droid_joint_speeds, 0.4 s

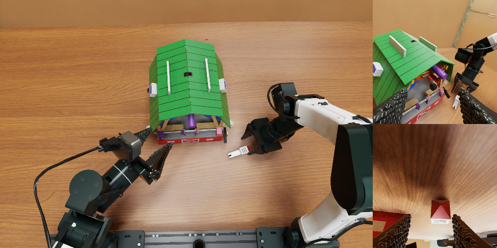R joints 3 108 57 -46 -30 72, 273 -161 30, -13 48 -87, -95 -30 -3, 45. L joints -21 33 11 16 22 -12, 236 96 238, 74 -67 -8, -64 -73 24, 59. Camera 67 33 789, 35 0 -94, -2 -100 0

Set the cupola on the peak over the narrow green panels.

[0.05, 0.03, -0.06, 0.13, 0.01, 0.05, 0.55, 0.00, 0.00, 0.00, 0.00, 0.00, 0.00, 0.39]
